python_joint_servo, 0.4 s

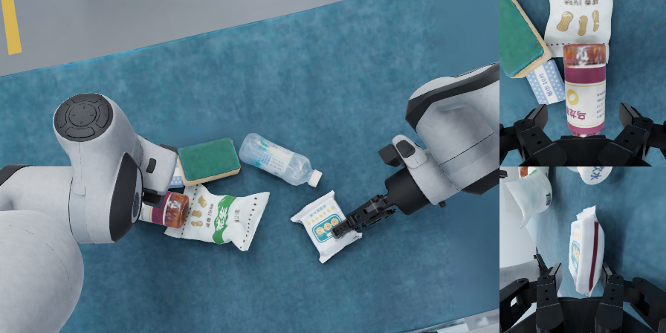R joints -30 19 4 -150 49 115 -125, 286 -220 42, -14 85 -50, 8 -50 -86, 45. L joints -12 7 -5 -143 2 151 59, 453 111 97, 1 0 -100, -84 54 -1, 85. Camera 140 8 1010, 31 -10 -95, -31 -95 0
right.servo_j([-0.528, 0.338, 0.071, -2.625, 0.864, 2.008, -2.181])
right.gripper.move(0.045)
left.servo_j([-0.202, 0.122, -0.093, -2.498, 0.027, 2.629, 1.036])
left.gripper.move(0.085)

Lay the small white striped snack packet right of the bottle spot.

right.servo_j([-0.590, 0.298, 0.006, -2.555, 0.733, 1.888, -2.136])
left.servo_j([-0.212, 0.279, -0.079, -2.481, 0.065, 2.759, 1.001])
